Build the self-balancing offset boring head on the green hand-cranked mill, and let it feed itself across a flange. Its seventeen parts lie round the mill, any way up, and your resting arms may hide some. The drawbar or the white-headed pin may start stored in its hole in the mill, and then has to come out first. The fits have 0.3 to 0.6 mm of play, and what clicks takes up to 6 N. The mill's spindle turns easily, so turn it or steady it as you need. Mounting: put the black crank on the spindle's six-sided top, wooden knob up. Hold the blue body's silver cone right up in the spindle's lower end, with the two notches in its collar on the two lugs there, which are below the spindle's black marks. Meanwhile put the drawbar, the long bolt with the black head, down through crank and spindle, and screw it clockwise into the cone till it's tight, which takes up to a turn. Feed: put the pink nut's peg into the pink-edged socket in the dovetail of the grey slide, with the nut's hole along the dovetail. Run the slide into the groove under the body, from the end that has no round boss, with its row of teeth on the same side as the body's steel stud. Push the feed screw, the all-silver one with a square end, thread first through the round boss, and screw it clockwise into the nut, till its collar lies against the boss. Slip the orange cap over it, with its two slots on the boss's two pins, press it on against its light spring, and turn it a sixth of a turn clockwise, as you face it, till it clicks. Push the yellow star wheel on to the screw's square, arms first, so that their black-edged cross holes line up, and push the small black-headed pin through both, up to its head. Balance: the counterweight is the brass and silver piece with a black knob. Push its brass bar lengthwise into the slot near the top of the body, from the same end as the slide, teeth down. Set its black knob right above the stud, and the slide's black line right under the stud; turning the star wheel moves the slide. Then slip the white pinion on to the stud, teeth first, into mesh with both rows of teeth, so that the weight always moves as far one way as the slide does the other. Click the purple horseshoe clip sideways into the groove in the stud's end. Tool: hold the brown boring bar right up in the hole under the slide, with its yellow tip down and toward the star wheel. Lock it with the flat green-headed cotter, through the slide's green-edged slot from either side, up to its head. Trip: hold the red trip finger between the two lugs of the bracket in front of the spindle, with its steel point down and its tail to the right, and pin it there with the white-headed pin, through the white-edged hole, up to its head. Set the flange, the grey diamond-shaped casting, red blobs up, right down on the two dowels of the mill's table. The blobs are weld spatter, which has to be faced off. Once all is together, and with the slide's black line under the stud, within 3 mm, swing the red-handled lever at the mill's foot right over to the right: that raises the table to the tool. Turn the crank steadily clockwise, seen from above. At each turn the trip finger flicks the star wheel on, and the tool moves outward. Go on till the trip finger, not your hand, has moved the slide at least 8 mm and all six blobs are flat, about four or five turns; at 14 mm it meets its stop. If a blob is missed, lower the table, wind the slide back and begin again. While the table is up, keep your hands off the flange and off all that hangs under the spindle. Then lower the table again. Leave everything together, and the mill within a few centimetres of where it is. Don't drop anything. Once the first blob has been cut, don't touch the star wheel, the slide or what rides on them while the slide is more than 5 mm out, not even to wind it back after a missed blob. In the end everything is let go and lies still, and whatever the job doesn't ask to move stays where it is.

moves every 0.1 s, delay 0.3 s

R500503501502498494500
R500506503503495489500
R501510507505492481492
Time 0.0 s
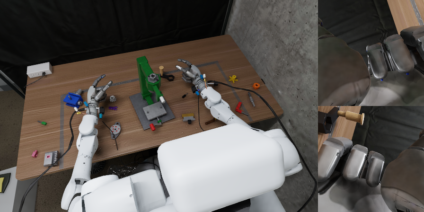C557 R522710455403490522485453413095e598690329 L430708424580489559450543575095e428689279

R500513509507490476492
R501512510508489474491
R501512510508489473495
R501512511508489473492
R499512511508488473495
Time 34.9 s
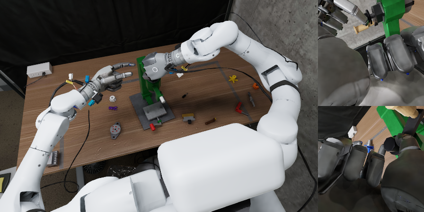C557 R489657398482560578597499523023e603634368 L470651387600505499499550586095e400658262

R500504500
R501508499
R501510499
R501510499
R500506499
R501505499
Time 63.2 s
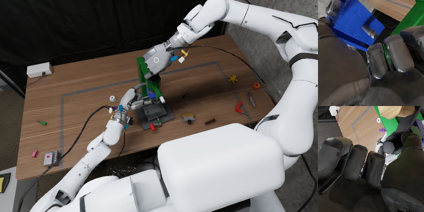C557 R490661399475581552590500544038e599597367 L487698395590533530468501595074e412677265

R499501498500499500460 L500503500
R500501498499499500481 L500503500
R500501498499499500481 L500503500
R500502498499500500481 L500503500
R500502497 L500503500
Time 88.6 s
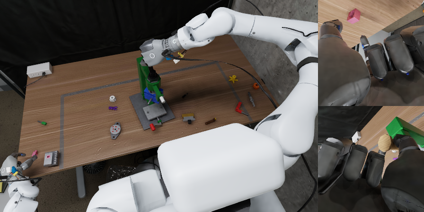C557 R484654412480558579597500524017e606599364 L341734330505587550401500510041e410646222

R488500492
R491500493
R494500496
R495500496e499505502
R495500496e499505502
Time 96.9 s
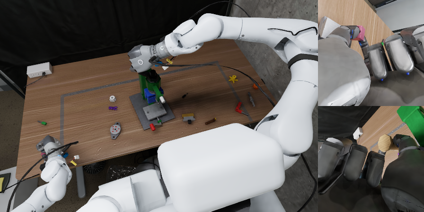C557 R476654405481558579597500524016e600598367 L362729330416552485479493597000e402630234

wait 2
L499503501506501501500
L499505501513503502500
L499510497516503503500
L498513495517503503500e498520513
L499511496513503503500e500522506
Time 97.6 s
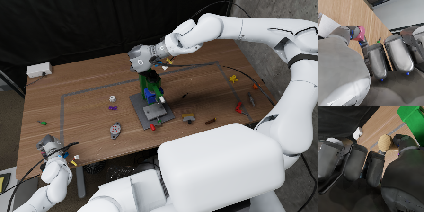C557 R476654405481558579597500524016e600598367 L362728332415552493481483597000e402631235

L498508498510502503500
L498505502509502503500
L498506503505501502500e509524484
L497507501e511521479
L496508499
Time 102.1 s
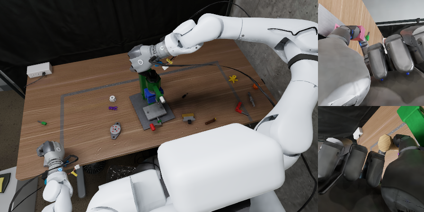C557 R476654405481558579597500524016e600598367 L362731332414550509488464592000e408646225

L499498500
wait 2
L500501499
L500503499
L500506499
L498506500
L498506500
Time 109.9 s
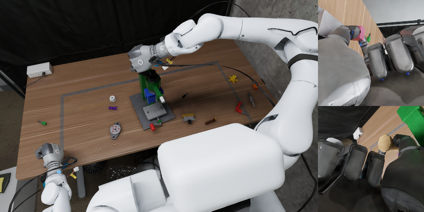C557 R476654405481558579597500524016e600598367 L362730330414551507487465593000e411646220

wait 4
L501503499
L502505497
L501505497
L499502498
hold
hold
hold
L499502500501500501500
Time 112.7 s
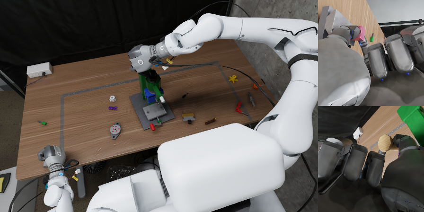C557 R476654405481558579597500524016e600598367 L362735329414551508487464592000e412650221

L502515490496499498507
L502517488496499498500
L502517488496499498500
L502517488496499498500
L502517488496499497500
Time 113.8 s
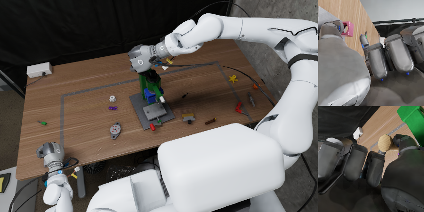C557 R476654405481558579597500524016e600598367 L362731332413548511489459591037e412650222

L502514489496499498500
L502514490496499498500
L502514490496499498500
L502514490497499498500
R500501500 L512508489497499498500
R500502499 L521502488497499498500
R500502499 L527495487502496493505
R501502500 L526489489508494488505
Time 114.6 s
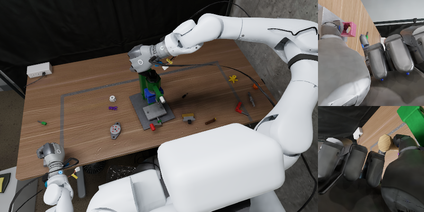C557 R476654405481558579597500524016e600598367 L362732331413548510488461591037e413650220

R501502500 L514486490515490484510
R501502500 L505485493519488481508
R501502500 L500487492520486480511
R501502500 L500487494520487481508
R501502500 L500489494520487482511
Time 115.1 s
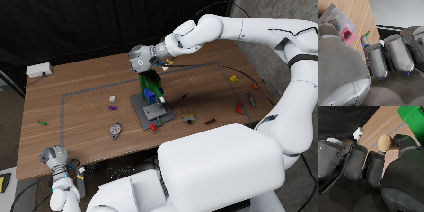C557 R476654404480558579597500524016e600599367 L371728325425566508466452581048e419650213

R501502500 L500490495521487482508
L500492495521486481511
L499494495520486481508
L499495496520487481511
L499496495521487481508
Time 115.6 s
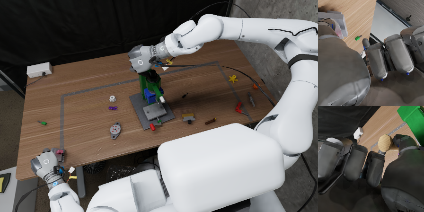C557 R476654405480557579597500524016e600599367 L371726321448584519432447550065e433657205

L498498494521486482508
L498501494521486482505
L498504494520487481500
L497505494520487482500
L496507492520486482500
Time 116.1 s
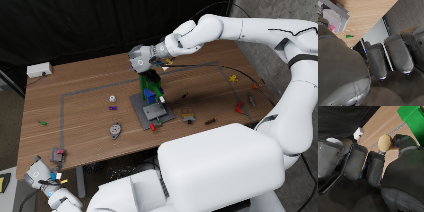C557 R476654405480557580597500524016e600599367 L372727317475587543406467511079e451667203

L497510492519486482500
L497508494515489486500
L497506496511492490500
L497502498506496495500
L498500499
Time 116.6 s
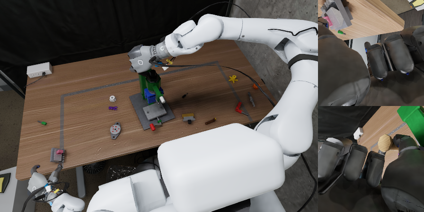C557 R476654405480557580597500524016e600599367 L372732314488577563401495486079e463674205

L499498500
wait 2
R500500500 L500495503499506504500
R500499500 L501492505498512507500
L501490504495519511500
L502489504493524514500
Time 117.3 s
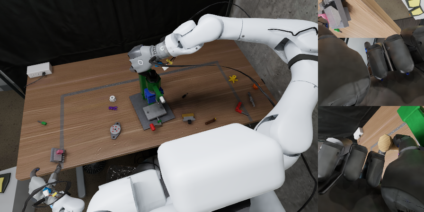C557 R476654405480557580597500524016e600599367 L371731315489574567401499485079e464674205

L501489505490526515505
L500491505489526515505
L500492506487526515500
L500494505486525516500
L500495506484523516500
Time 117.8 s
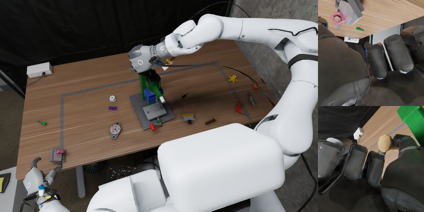C557 R476654405480557579597500524016e600599367 L373725319498579561406477526083e450664201

L501497507483522516500
L501498508482521517500
L501499508482520517500
L502501509481519518505
L503502510480518518505
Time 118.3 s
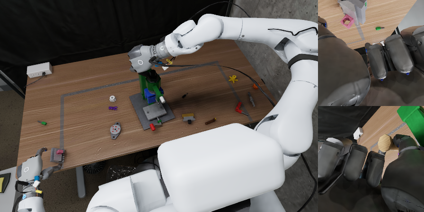C557 R476654405481558579597500524016e600599367 L374724323494593537434468568084e431651203

L505503511480516519500
L505503511480515520500
L506506512480513519500
L506507513480512520500
L507506511484509516500
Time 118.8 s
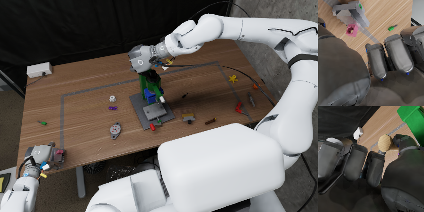C557 R476654405481558579597500524016e600599367 L375726326469595508466482592088e418641210

L508505509488507512500
L505505504494504506500
L505503502
L502502499
hold
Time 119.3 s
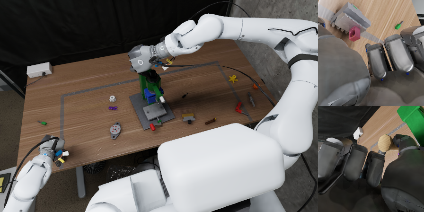C557 R476654405481558579597500524016e600598367 L377729331447584491482499598088e410637219

hold
L494508503
L488515506499500500500
L489511504
L490510504
L490510505
L489511504
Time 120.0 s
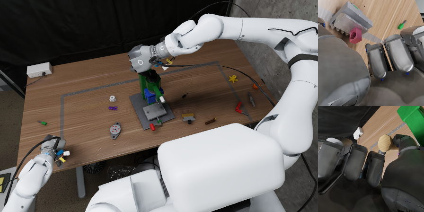C557 R476654405481558579597500524016e600598367 L374733332447584490482500598088e408637222

L492509502
L494508501
L495507500e501509502
L496504500e502510500
L496504500
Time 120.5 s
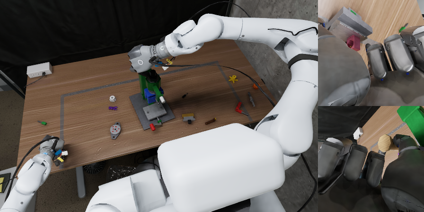C557 R476654405481558579597500524016e600598367 L370737333447584490482500598088e406638226

L495505500
L495507500
L496505500
L498502501e501506500
Le502506499
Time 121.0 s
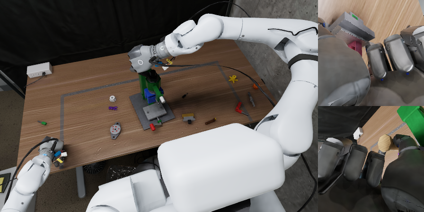C557 R476654405481558579597500524016e600598367 L368740333447584490482500598088e406640226

hold
hold
hold
hold
L500500500499500500460
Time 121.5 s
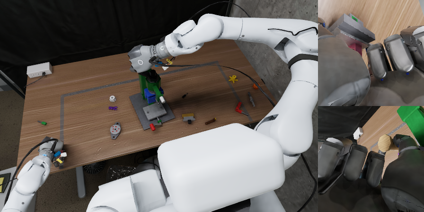C557 R476654405481558579597500524016e600598367 L368741333447584491482500598088e406641226

L500500500500500500460
L500499501500500500460
L500499500500500500460
L500499500500500500460
L500499501500500500460
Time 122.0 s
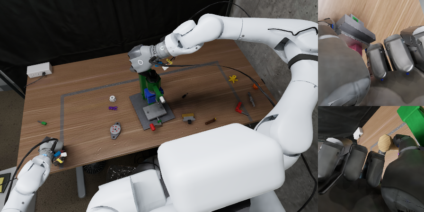C557 R476654405481558579597500524016e600598367 L368741333447584490482500598064e406641226

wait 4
L500494502502498494490
L501488503503497488490
L497489505506495481490
L494492508509493476490
L492496507509491474490
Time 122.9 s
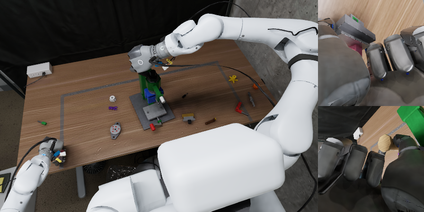C557 R476654405481558579597500524016e600598367 L370740332455589490480501598064e406642227

L493499506509491474490e495513519
L495504505508492474490e494517525
L495507506508492474490
L494508506507494480490
L494510503504495486490
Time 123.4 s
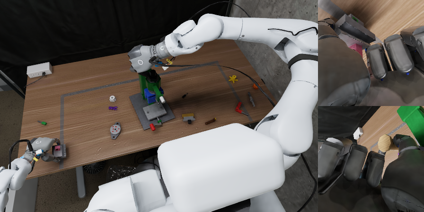C557 R476654405481558579597500524016e600598367 L371738336502600502467499594064e404645234

L497507502502497493490e502521513
L497501504502499498490e503514504
L498496505
L497496504
L499498502
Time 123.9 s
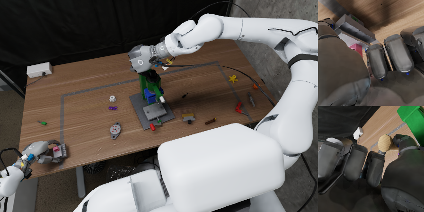C557 R476654405481558579597500524016e600598367 L370742336523597509461501592064e402652243

L499498501
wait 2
L500500501
L499502501
L499504500
L500504501
L500502501e503507498
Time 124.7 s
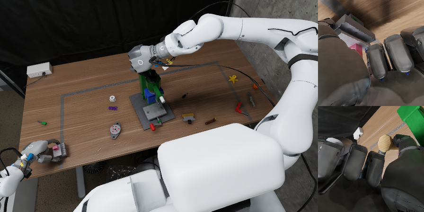C557 R476654405481558579597500524016e600598367 L370742337523597510461500592064e403654244

Le503506498
L500500500
hold
hold
hold
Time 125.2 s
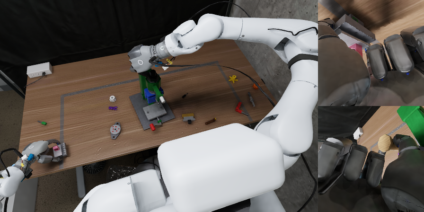C557 R476654405481558579597500524016e600598367 L370742337523597510461500592064e403656244

hold
L500500500500500500530
L500500500500500500530
L500500500500500500524
hold
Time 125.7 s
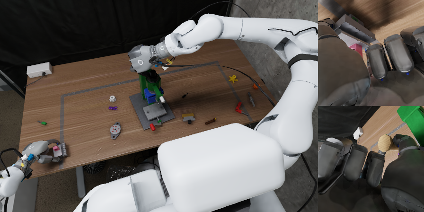C557 R476654405481558579597500524016e600598367 L370742337523597510461500592064e403656244

hold
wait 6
L497488499
L494476498
L491463496501498500500
L492458493501496500500
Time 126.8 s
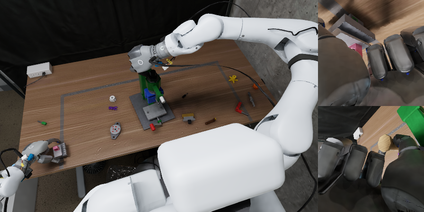C557 R476654405481558579597500524016e600598367 L370741337524597510461500592088e404654242

L499469490504484499500e522497445
L506479490508474497500e542513427
L514486486510469495500
L515486490511469496500
L517490493511469496495
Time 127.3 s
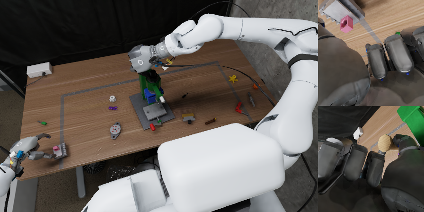C557 R476654405481558579597500524016e600598367 L367726335522595524437495578088e413652225

L518495493511469495495
L520501495511469494500
L521505496511470494500
L520508498512470495500
L520510499512469495500
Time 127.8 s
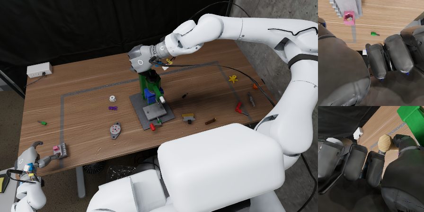C557 R476654405481558579597500524016e600598367 L371723330508588547407489535086e437664207

L521515501512469494500
L521517503512470493500
L517517505510476494500
L514514506508482496500
L507508504505491498500
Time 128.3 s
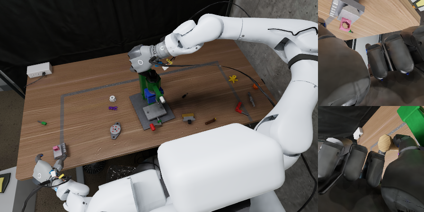C557 R476654405481558579597500524016e600598367 L378729326481577561403496475086e463681213

L504504504502498499500
L500500501
hold
hold
hold
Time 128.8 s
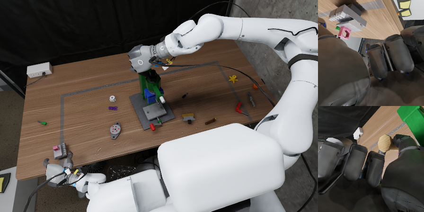C557 R476654405481558579597500524016e600598367 L380732327476574562407500464086e473688222

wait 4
L496508504
L492516507500499500500
L490519508
L491515507
L493512506
L494509505
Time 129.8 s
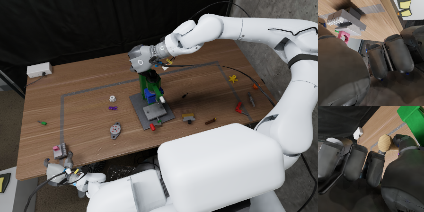C557 R476654405481558579597500524016e600598367 L378738329475574562407499463086e472690225

L495506505
L496505505
L498503503
L498503504
L498504505
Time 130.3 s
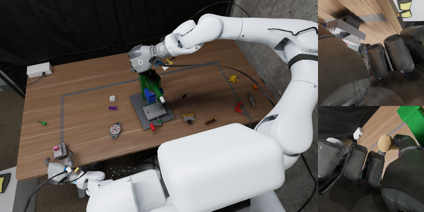C557 R476654405481558579597500524016e600598367 L376742331475574562407499463086e471692228

L498505506
L499504504
L500502502
hold
hold
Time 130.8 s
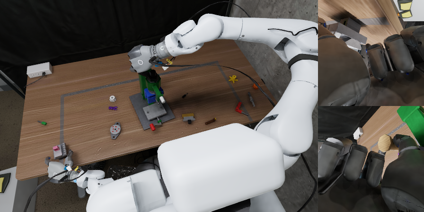C557 R476654405481558579597500524016e600598367 L375744333475574562407499463086e470693230

hold
L500499501501499500460
L500500501500499500460
L501501501500500500460
L500501500500500500460
L500501500500500499460
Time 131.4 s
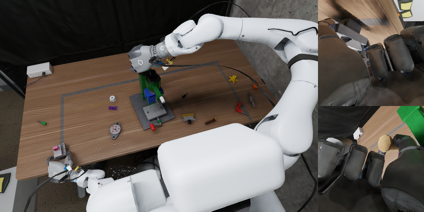C557 R476654405481558579597500524016e600598367 L375743333474574562407499462056e470693230

L500501499500500499460
hold
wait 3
L500489500
L500478500
L513466509500507501490
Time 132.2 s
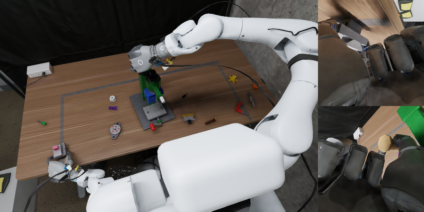C557 R476654405481558579597500524016e600598367 L375743333474574562407500462056e469692230

L526462519501515501490
L543470526501523501490
L551478529500527501490
L555484530500528501490
L555484530500528501490
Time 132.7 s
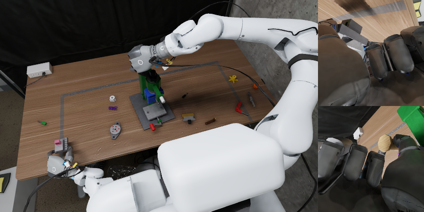C557 R476654405481558579597500524016e600598367 L384731339487574566402501479056e465688223

L555483531500529501490
L554482531500529500490
L551481531500528501490
L550480532501528501490
L551480534501529501490
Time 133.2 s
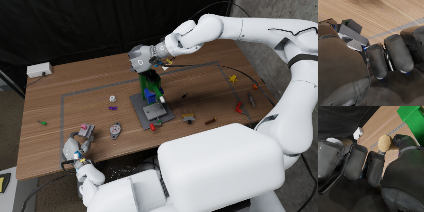C557 R476654405481558579597500524016e600598367 L412725355521574564404502529056e451680215

L549480534501528502490e456496526
L548480535502528502490
L551480535502528501490
L548482534501527501490
L547482534502526501490
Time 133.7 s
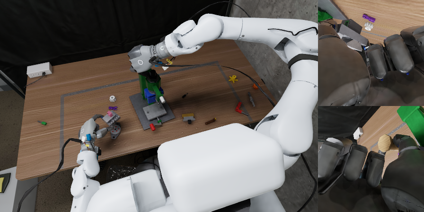C557 R476654405481558579597500524016e600598367 L439717370549574545430502571056e432677223

L537485529502518501490
L529489522502510501490
L525494515501504500490
L523497512
L516496507
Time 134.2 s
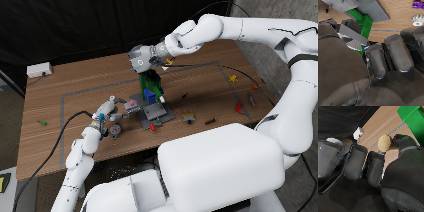C557 R476654405481558579597500524016e600598367 L459711382562574526460502591056e420678241

L509495504
L502496502
L501497502
L501497501
L501497501
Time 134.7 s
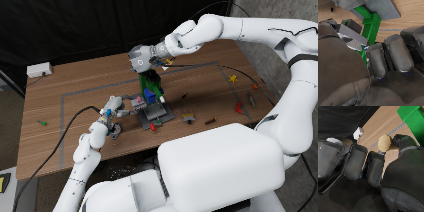C557 R476654405481558579597500524016e600598367 L465711385562574525461502592056e420681245

L501497501
L500498501
L500498501
L500498501
L500498501
L500498501
L500498501
L500498501
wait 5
L502500499500498499490
L505500497499495499490
L506502495499496499490
L508503496
L507504499
